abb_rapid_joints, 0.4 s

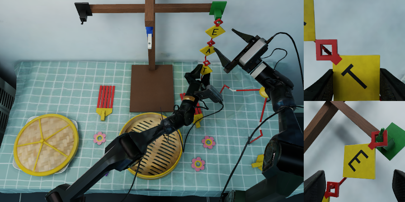R joints -18 103 -73 -70 -64 17, 487 -246 348, 75 66 9, 45 -60 66, 73. L joints -53 153 -125 -46 -41 85, 494 -210 158, 91 -41 8, -24 -66 -71, 47. Camera 0 -10 949, 41 1 -91, 0 -100 -1
T_ROB_R: MoveAbsJ [-18.4,102.5,-73.4,-69.8,-63.9,16.7], vmax, fine, tool0;
T_ROB_R: g_MoveTo 73.1;
T_ROB_L: MoveAbsJ [-53.5,153.3,-125.1,-46.3,-40.6,85.2], vmax, fine, tool0;
T_ROB_L: g_MoveTo 47.2;

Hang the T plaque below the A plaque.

T_ROB_R: g_MoveTo 73.5;
T_ROB_L: MoveAbsJ [-52.2,156.3,-130.5,-47.2,-38.1,86.9], vmax, fine, tool0;
T_ROB_L: g_MoveTo 36.2;
